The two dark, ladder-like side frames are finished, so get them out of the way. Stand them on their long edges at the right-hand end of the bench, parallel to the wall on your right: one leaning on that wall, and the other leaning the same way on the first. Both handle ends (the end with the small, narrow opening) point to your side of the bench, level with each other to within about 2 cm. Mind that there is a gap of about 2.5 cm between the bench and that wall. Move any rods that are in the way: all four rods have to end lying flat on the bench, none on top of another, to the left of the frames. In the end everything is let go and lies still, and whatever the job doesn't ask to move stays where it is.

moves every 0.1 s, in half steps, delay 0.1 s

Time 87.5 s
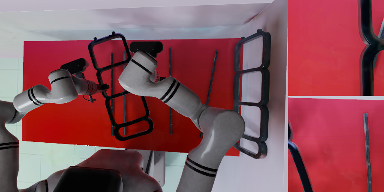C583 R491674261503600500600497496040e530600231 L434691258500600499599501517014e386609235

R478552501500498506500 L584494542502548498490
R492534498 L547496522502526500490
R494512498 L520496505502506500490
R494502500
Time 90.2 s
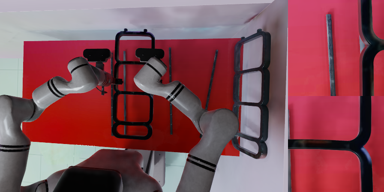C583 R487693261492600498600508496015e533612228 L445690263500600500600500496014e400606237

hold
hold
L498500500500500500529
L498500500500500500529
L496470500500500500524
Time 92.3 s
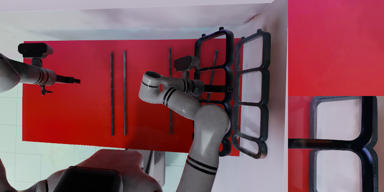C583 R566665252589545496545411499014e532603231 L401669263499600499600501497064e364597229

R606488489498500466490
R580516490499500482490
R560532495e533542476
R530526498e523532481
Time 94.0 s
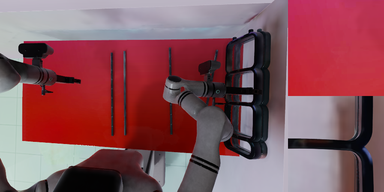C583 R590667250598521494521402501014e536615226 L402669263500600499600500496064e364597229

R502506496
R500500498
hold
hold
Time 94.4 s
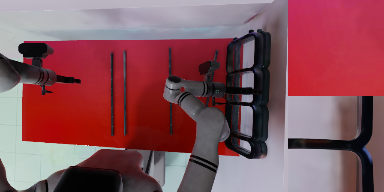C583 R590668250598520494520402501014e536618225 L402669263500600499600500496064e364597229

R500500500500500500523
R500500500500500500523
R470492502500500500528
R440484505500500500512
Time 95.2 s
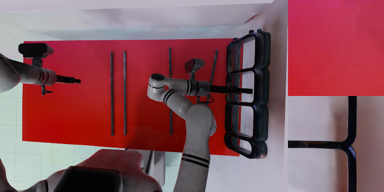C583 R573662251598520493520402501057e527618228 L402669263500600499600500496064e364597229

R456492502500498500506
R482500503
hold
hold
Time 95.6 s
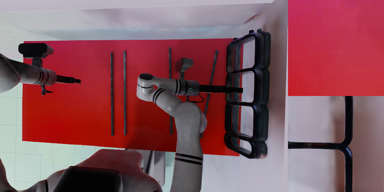C583 R566660251598520494520402501063e521617230 L402669263500600499600500496064e364597229

hold
hold
hold
hold
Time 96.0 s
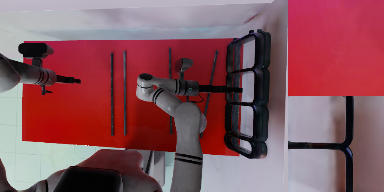C583 R566661251598520494520402501063e521617230 L402669263500600499600500496064e364597229

hold
hold
hold
hold
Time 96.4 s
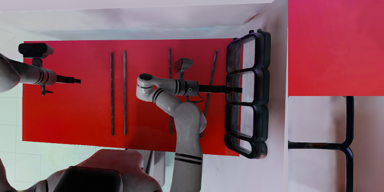C583 R565661251598520494520402501063e521617230 L402669263500600499600500496064e364597229

hold
hold
hold
hold
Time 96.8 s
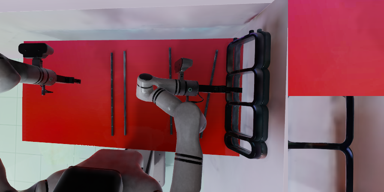C583 R565661251598520494520402501063e521617230 L402669263500600499600500496064e364597229

done
